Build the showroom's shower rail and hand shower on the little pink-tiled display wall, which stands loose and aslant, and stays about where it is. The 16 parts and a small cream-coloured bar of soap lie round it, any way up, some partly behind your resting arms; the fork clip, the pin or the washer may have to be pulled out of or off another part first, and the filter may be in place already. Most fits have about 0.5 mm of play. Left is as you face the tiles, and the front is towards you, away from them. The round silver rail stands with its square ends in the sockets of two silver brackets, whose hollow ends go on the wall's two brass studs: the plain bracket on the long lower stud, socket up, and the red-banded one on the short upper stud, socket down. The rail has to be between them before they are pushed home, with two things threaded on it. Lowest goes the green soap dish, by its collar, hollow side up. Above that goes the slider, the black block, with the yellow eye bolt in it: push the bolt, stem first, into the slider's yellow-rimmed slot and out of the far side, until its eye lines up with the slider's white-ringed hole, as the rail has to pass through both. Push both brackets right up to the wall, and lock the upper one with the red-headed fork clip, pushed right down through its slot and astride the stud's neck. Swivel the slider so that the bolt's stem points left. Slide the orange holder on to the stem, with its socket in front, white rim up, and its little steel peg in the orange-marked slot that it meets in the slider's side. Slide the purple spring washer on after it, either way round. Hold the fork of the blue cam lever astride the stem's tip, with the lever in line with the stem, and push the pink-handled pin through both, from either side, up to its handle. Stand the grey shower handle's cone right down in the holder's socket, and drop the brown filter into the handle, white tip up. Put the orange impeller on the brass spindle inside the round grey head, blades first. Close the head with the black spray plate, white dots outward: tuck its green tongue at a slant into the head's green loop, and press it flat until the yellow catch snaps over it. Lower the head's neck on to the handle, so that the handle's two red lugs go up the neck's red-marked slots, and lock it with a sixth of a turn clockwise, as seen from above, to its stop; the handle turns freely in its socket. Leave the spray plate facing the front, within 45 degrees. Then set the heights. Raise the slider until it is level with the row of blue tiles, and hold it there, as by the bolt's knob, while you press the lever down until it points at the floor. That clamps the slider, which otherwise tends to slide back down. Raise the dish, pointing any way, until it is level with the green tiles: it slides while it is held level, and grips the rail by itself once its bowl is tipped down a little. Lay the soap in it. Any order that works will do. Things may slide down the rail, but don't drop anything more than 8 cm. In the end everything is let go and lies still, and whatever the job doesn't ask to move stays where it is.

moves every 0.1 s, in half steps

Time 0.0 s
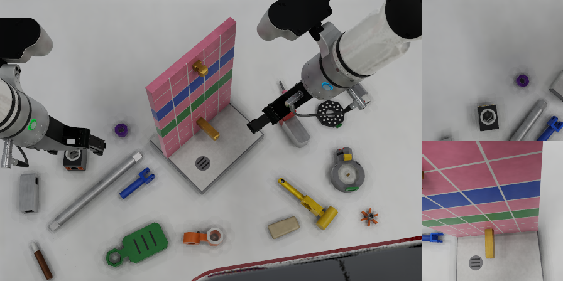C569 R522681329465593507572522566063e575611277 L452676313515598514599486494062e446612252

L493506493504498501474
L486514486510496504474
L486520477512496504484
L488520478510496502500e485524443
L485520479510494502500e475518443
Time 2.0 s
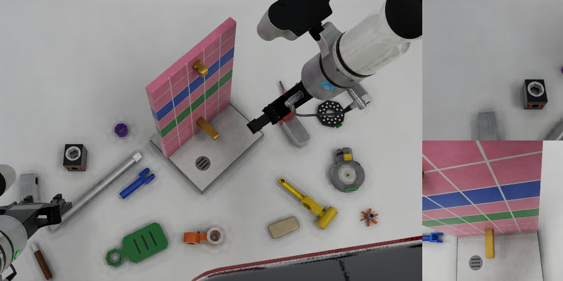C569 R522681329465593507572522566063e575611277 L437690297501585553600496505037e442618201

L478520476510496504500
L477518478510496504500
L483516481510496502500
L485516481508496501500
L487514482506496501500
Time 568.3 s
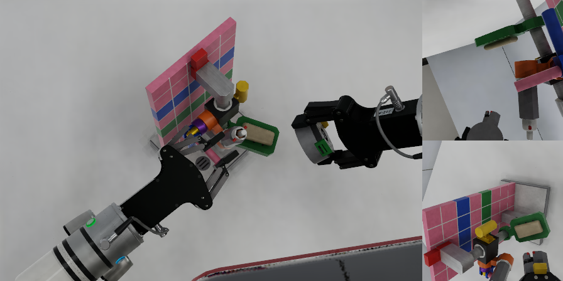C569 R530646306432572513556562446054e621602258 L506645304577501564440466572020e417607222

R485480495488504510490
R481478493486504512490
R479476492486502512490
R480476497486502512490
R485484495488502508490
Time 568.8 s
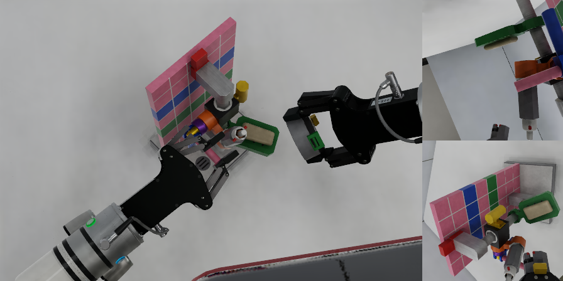C569 R526640305426567507549561437054e619602260 L506645304577501564440466572020e417607222

R485484495488502508490
R481480495486502512490
R479476494484502513490
R481480495484502511490
R480480497482502513490
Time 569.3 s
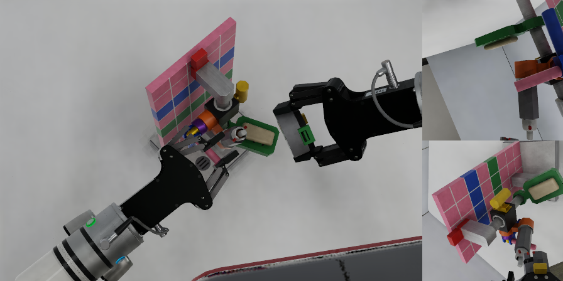C569 R522636304420560501542556429054e617603262 L506645304577501564440466572020e417607222

R478480496479502515490
R476478496477502514490
R485486495487500508490
R482488497484500510490
R476486496475500516490
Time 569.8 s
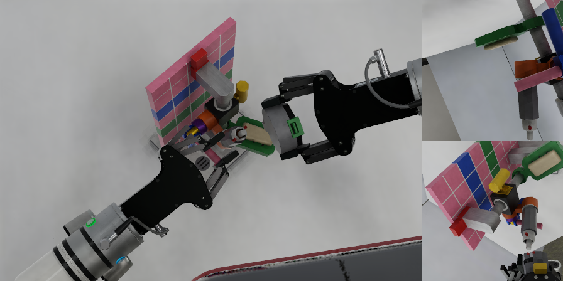C569 R518632303414551493535548419054e614604265 L506645304577501564440466572020e417607222

R478488496478500512490
R478492496475500514490
R476494498469498517490
R478506500473498514490
R482514501485498508490
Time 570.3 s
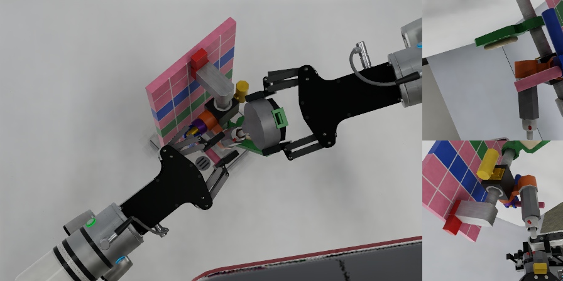C569 R513631304409538483530534411054e608606269 L506645304577501564440466572020e417607222

R488522502491500505490
R489524502
R492518501
R494508499
hold
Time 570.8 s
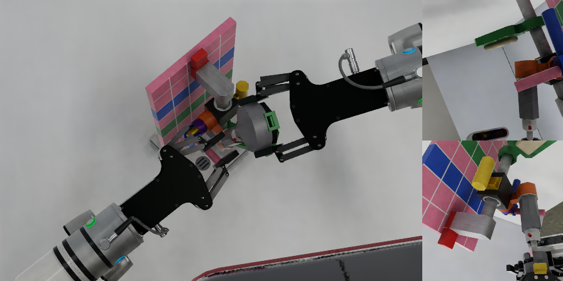C569 R511635305408536483530532410054e606607270 L506645304577501564440466572020e417606222

hold
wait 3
L494492499497502504500
L488482498495506505500
L482476501495508507500
L486486502497506508500
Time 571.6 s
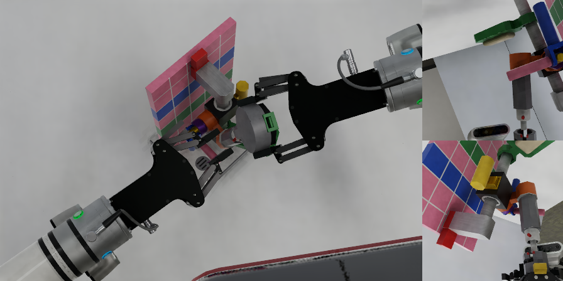C569 R511635305408536482530532410054e605607270 L504642304579505561444467576020e412601224

L491484503497504508500
L495476503495506507500
L495470505495506507500
L493476507495506507500
L499476508495506505500
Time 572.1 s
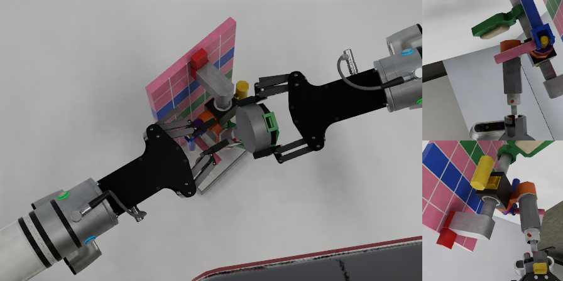C569 R511635305408536482530532410054e605607270 L503636304582512556450468580020e406593227

L503474509497506506500
L505472509497506506500
L505474509497504506500
L505476509497504506500
L503480507497504506500
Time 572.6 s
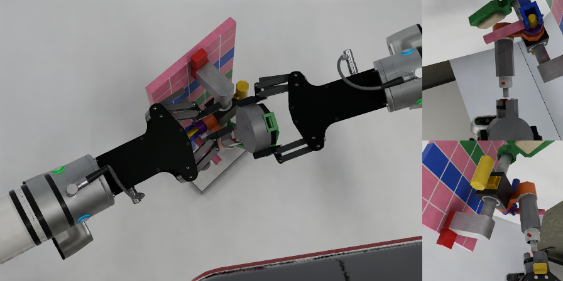C569 R511635305408536482530532410054e605607270 L504630306583518552454469583020e403585232

L501486506
L503488505
L505486505498502502500
L507484505
L505486505499504504500
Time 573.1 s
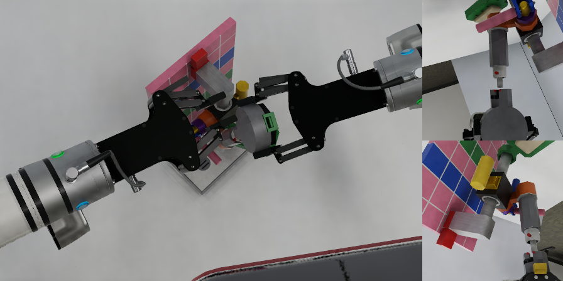C569 R511635305408536482530532410054e605607270 L505626307584520551456469584020e402581235

L505488505
L503490505e499492506
L504490503
L504492503500502502500
L504492503
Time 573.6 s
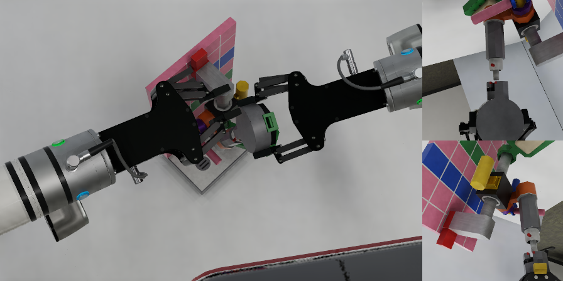C569 R511635305408536482530532410054e605607270 L506624308584521549458469585020e402579237

L504494503
L504494503498502502500
L501494504
L502494502
L502496500
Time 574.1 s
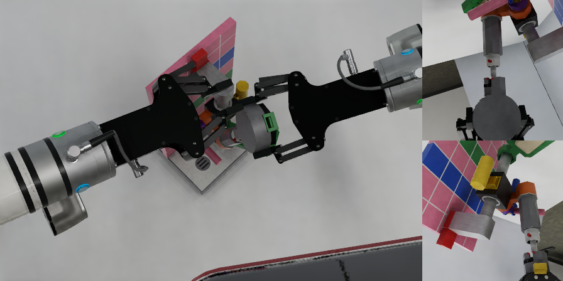C569 R511635305408536482530532410054e605607270 L507623309585523548459469586020e402576239

L504496501
L502494502
L502494502
L502494502500502502500
L504494503
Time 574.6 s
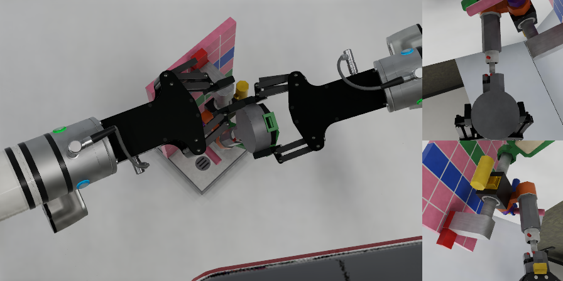C569 R511635305408536482530532410054e605607270 L507622309585523548460469586020e402575240

L504494503
L502496500
L502496500
L502496502
L502496502
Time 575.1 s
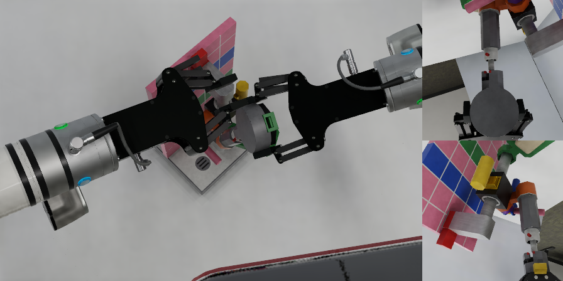C569 R511635305408536482530532410054e605607270 L508621310585524547460469586020e402575240

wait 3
R500502500
R500504502500498498490
R500504502
R500504500
R502506500
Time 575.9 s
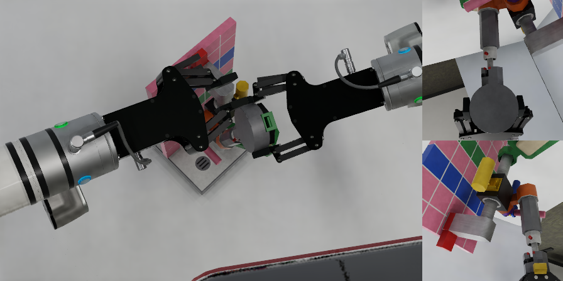C569 R511636305409536482531532410054e605607271 L508621310585524547460469586020e402574241

R500506500
R500504500
R498504500
R498504500
R498504500
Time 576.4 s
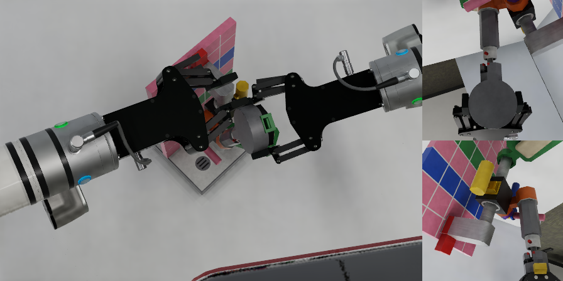C569 R511637305409537481531531410054e604607271 L508621310585524547460469586020e402574241

R500506502
R500506502
R500504502
R498502500
R498502500
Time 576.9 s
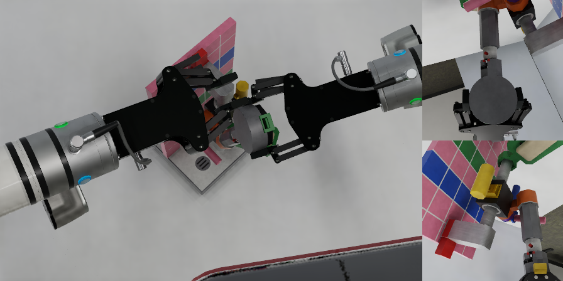C569 R510638305409537481531531410054e604607271 L508621310585524547460469586020e402574241

R500504500
hold
R500504500
R498502500
R498502502
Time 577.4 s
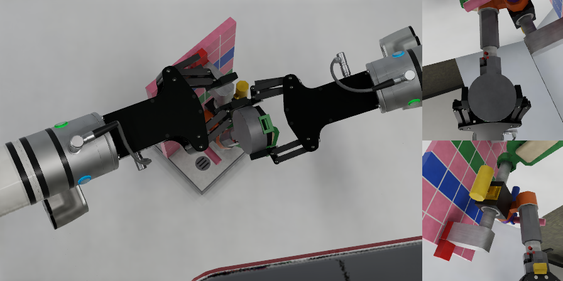C569 R510639306409537481531531410054e604607271 L508621310585524547460469586020e402574241

R500502502
R500504502
hold
R498504500
hold
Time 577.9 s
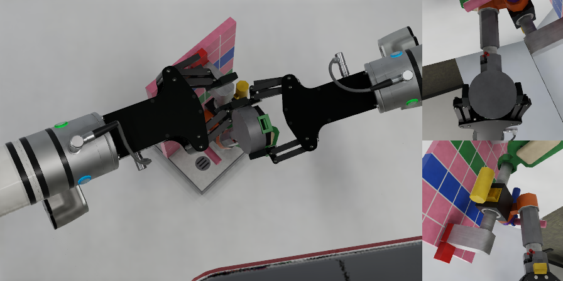C569 R510639306409537481531531410054e603607271 L508621310585524547460469586020e402574241

R500504500
R500504502
R500504502
R498504502
R498504500
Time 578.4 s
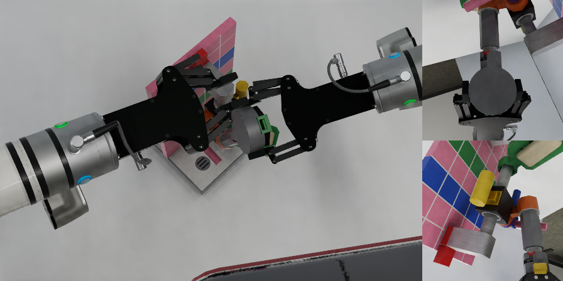C569 R510640306409537481531531410054e603608272 L508621310585524547460469586020e402574241

R498506502
R500506502
R500504502
R498504500
R498504500
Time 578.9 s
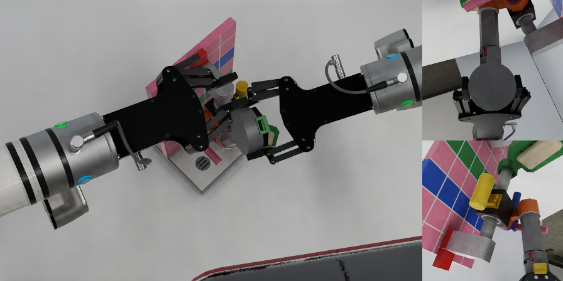C569 R510642306409537481531532410054e602608272 L508621310585524547460469586020e402574240

hold
hold
hold
hold
L496512497498496500514
L495524495500492500514
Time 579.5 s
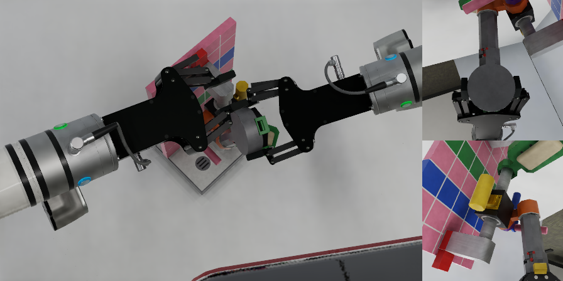C569 R510642306409537481531531410054e602608272 L507622310584524549459468586028e402576239

L497532491498490500510
L497530491498492500500
L497528491500492498500
L497530493500490498500
L497526495498492500500
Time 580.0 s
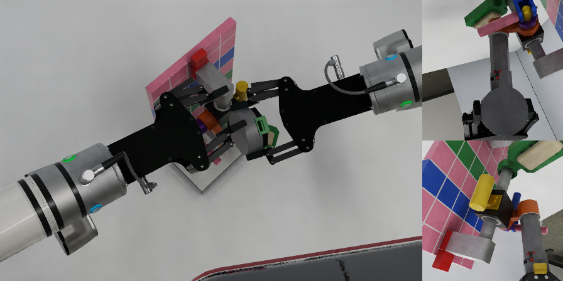C569 R510642306409537481531531410054e602608272 L506629308580524555453468582034e403586231

L495524493500492500500
L495524493502492498500
L496530489498492498500
L495528491500492498500
L495528491500490498500
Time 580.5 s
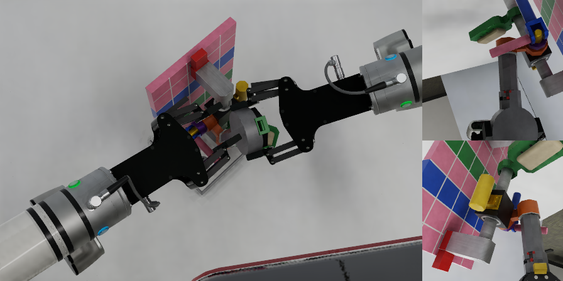C569 R510642306409537481531531410054e602608272 L505635306576523561447468579034e406593223

L493528491500490498500
L493528493500492500500
L495528495500490500500
L497528495500490498500
L497532493498490498500
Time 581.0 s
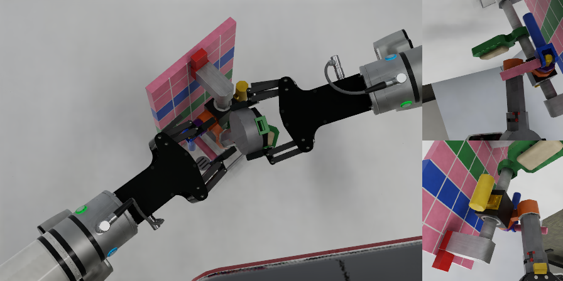C569 R510642306409537481531531410054e602608272 L503642305571522567441467574034e411600215

L497532493500490498500
L499530494500490498500
L499526494500492498500
L502524498500490498500
L506528503500490498500
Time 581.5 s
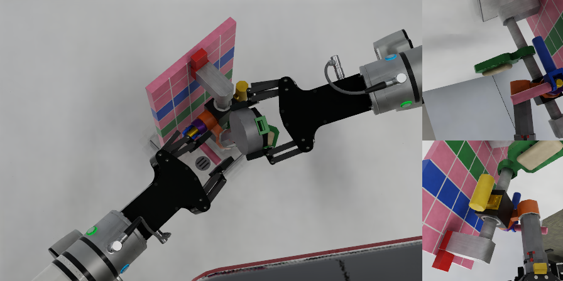C569 R510642306409537481531531410054e602608272 L503649304566521572435467568034e418606208

L505528505500490498500
L505524505502490498500
L507518507500490498500e540524478
L508514512500492498500
L508514512502494500500
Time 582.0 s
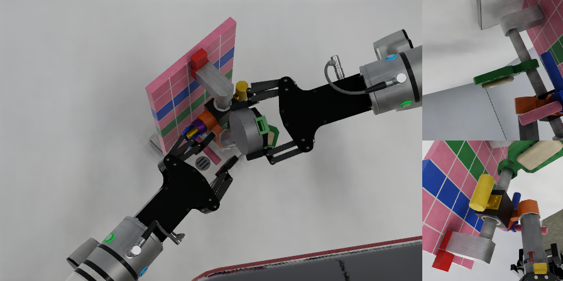C569 R510642306409537481531531410054e602608272 L504654306560520577430467563034e426612204

L509512510500494500500
L509510510500494498500
L505508505
L505504505
L507502507
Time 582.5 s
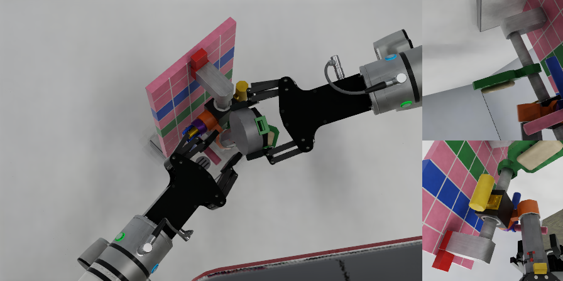C569 R510642306409537481531531410054e602608272 L505656308558519579428467561034e430614204

L509504510
L507504509
L507502507
L505502507
L505502505
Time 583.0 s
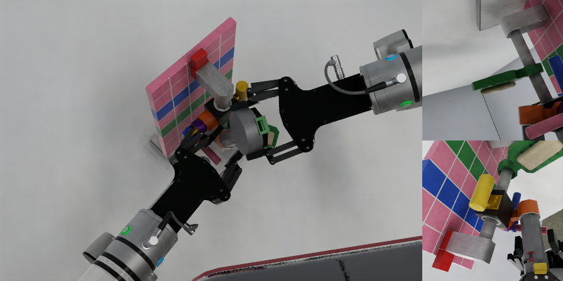C569 R510642306409537481531531410054e602608272 L507657310558519579428467561034e431615205

L505502505
L505502505
L503502505
L503502505
L503502505
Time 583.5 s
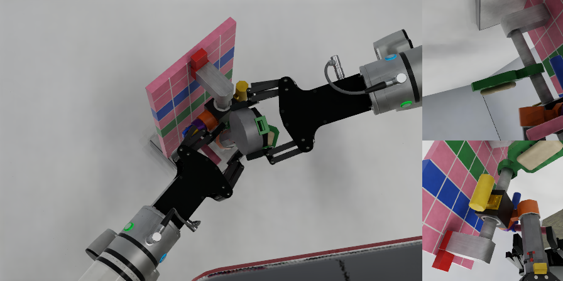C569 R510642306409537481531531410054e602608272 L507657311558519579428467561034e432616206

L505502505
L505502505
L505502505
L503502505
L503502505
